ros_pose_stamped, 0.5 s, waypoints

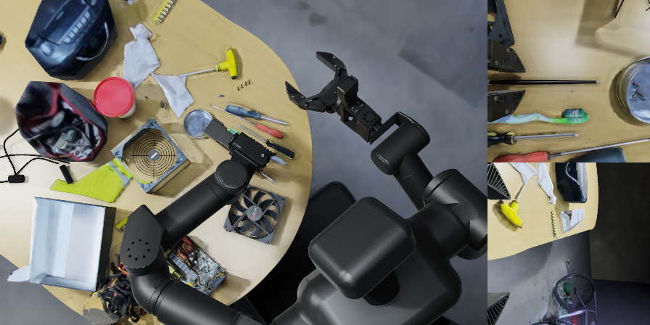R 473 -220 166, 94 16 -29, 16 -99 -1, 108. L 347 24 31, 1 0 -100, 34 -94 0, 25. Camera 233 129 1409, 9 -7 -99, -57 -82 1
right_pose: {position: {x: 0.4732, y: -0.2199, z: 0.1659}, orientation: {x: -0.802, y: -0.062, z: -0.592, w: 0.055}}
right_gripper: {position: 0.1080}
left_pose: {position: {x: 0.3473, y: 0.0236, z: 0.0313}, orientation: {x: 0.985, y: 0.171, z: 0.003, w: 0.000}}
left_gripper: {position: 0.0252}

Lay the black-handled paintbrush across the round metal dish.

left_pose: {position: {x: 0.3471, y: 0.0222, z: 0.0104}, orientation: {x: 0.986, y: 0.169, z: 0.002, w: 0.001}}
left_gripper: {position: 0.0245}
